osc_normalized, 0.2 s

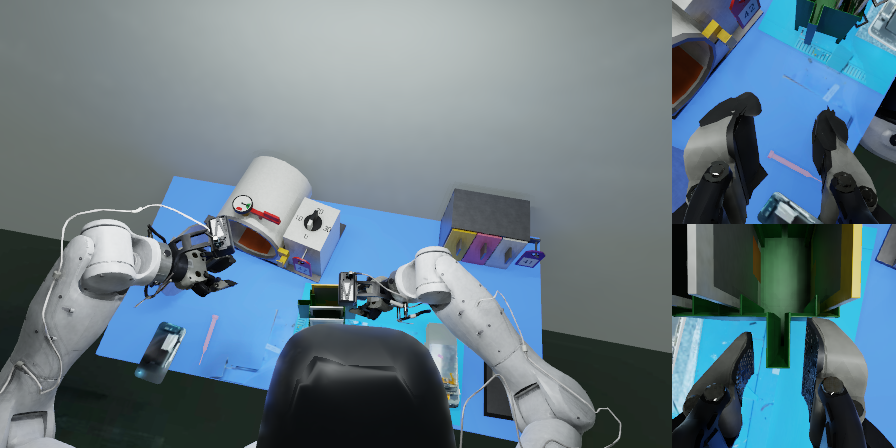R 426 -28 129, -2 65 -76, 100 3 1, 30. L 410 230 312, 22 -60 -77, -94 -34 -1, 29. Camera 64 4 1167, 48 2 -87, 5 -100 1

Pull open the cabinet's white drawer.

[-0.001, -0.001, -0.001, 0.004, 0.000, 0.001, 0.50, 0.000, 0.000, 0.000, 0.000, 0.000, 0.000, 0.50]
